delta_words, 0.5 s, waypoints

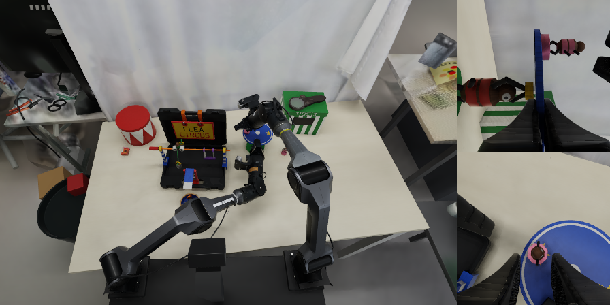R 84 763 629, -22 87 45, 91 1 42, 25. L 120 835 589, 10 0 100, -1 -100 0, 5. Camera 950, 0 84 54, 100 0 0

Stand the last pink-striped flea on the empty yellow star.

R right 3 down 1 near 4 tipnear 1 tipright 1 open 1 L tipaway 0 close 5
